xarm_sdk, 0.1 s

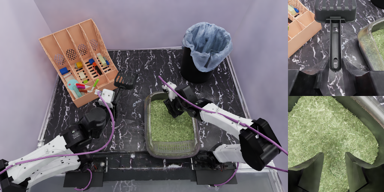R 258 -128 84, 51 40 -76, 64 -76 3, 44. L 218 150 221, 91 -30 -27, -32 -95 -2, 21. Camera -182 6 952, 51 1 -86, -1 -100 -2
right.set_servo_cartesian([257.9, -128.1, 84.3, 178.0, -40.1, 41.5])
right.set_gripper_position(423)
left.set_servo_cartesian([218.3, 150.1, 220.5, -176.4, -74.1, -21.9])
left.set_gripper_position(208)

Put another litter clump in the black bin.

right.set_servo_cartesian([256.3, -124.2, 76.2, 178.5, -38.8, 41.4])
right.set_gripper_position(428)
left.set_servo_cartesian([218.4, 150.2, 220.5, -176.2, -74.1, -22.1])
left.set_gripper_position(0)
